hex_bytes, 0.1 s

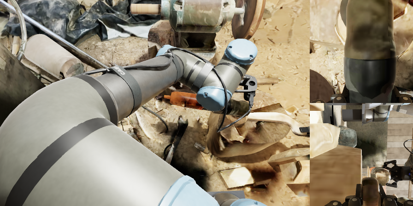R 613 745 238, -100 0 -4, 0 -100 0, 23. L 249 673 325, 10 99 -2, -21 0 -98, 53. Camera 942, 1 90 44, 100 -1 0

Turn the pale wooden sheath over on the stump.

800800800800800800FFF7F88037D47F97B37FEDA5
